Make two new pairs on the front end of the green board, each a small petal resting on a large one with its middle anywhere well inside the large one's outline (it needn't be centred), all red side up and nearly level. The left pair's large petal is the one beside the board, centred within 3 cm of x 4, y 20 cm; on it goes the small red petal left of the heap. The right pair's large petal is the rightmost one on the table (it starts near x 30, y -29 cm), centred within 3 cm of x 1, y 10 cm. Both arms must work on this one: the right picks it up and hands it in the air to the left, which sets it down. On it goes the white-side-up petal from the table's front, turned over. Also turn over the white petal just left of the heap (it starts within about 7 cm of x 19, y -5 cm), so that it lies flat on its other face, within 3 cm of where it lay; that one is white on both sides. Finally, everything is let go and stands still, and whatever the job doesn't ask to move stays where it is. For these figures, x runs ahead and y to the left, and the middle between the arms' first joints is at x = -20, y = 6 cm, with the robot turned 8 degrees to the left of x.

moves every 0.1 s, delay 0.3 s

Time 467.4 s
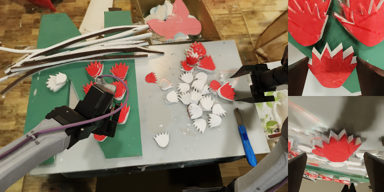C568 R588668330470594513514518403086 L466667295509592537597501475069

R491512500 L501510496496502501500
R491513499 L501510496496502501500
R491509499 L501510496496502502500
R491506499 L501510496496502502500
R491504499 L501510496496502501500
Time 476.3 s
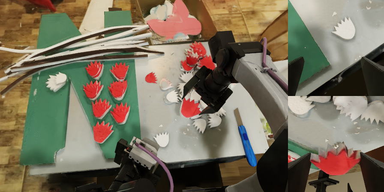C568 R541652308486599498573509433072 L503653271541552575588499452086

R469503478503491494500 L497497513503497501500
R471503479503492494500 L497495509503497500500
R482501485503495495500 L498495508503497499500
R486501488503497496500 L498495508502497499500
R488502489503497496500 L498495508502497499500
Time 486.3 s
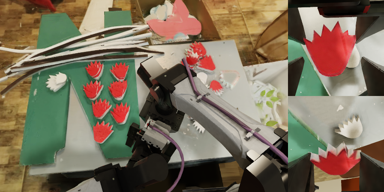C568 R513656292500600500591500458072 L510657285538549578589503455086

L501495500
L500497500
L500497500
L500496500
L500497500
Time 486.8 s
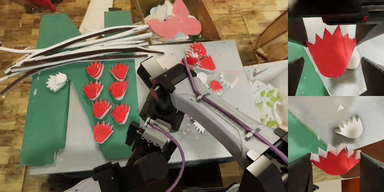C568 R513655292500600500591500458072 L510655286538549578589503455086

L500496500
L500497500
L500497500
L500497500
L500497500
L500497500
L500497500
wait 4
L500500500500500500494
L500500500500500500494
L500500500500500500487
L500500500500500500487
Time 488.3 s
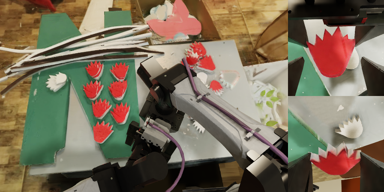C568 R513655292500600500591500458072 L510654286538549579589502455085

L500500500500500500487
L500500500500500500487
L500500500500500500487
L500500500500500500487
L500500500500500500487
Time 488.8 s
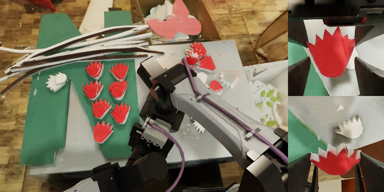C568 R513655292500600500591500458072 L510654286538549579589502455063

L500500500500500500487
L500500500500500500487
L500500500500500500494
L500500500500500500494
R501500500500500500516 L500500500500500500494
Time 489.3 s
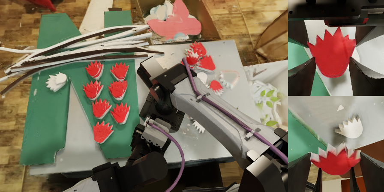C568 R513655292500600500591500458072 L510654286538549579589502455049

R501500500500500500516 L500500500500500500504
R501500499500500500511
hold
hold
hold
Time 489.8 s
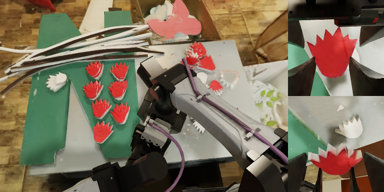C568 R513655292500600500591500458086 L510654286538549579589502455049

R503488504502496499500
R505476509504493499500
R505479510508487499500
R506490508511484498500
R509507501511481496494 L488501497500502500500
R510520496511478495494 L475501494499503500500
R511528488509476493489 L463505492499504500500
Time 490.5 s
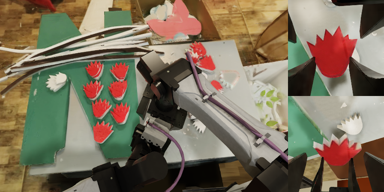C568 R512649294498600504594504465086 L510654286538549579589502455049

R511529486509476492492 L460510491498504501500
R513530485510476491500 L460512491498504502500
R514530486509478491500 L463509492499504502500
R514525488506483491500 L473507494499503502500
R513524488505484491500 L478511495499503502500
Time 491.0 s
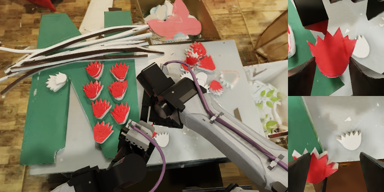C568 R513654294492597522599510492074 L499653283542549576588500452048

R510523490507484492500 L479518493498503503504
R510521490507485493500 L478524492498503504500
R510515492504490494500 L485522493498502503500
R509511494501494494500 L491521495498502503500
R507508496500497495500 L493522496498501503500
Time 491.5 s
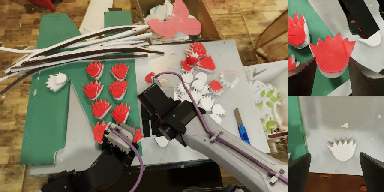C568 R514662291489594532599506515074 L490653282545548575586499450047

R506508496500498496500 L493523496498501503500
R505508496500498496500 L491527495498501504500
R505508496500499497500 L491529495497501505500
R505508496500499497500 L491527495497500506500
R505508496500499497500 L492523496497500505500
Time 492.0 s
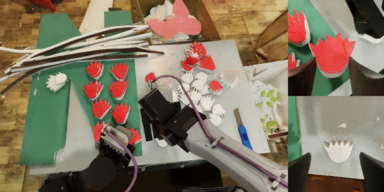C568 R516663290489594533598504521074 L488655281547546575586497448047

R505508496500499497500 L492520496498500505500
R505508496500499497500 L492519496498500504500
R506508496500499496500 L492519495497500505500
R506508495499499496500 L492519495497500505500
R505508495499499496500 L492518496497500505500
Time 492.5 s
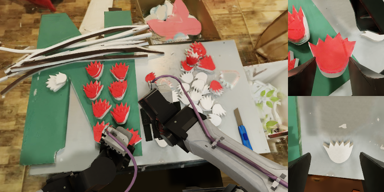C568 R515663290489594534598504521074 L488657281547547575585498448047

R505508496499499497500 L492518496497500505500
R505508496499499497500 L492518496497500505500
R505508495499499497500 L492518496497500505500
R505508495499500497500 L492518496497500505500
R505508495499500497500 L492516496498500504500
R505508495499500497500 L495511497
R505508495499500497500 L498505498
R505508496499500497500
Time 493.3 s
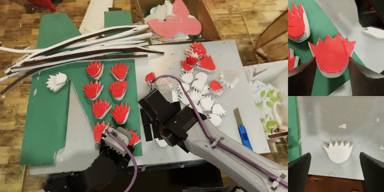C568 R516663290489594534598503522074 L487660281546549574586499448047

R505507496500499497500
R503505498
R502504499
R502503500
R502503499
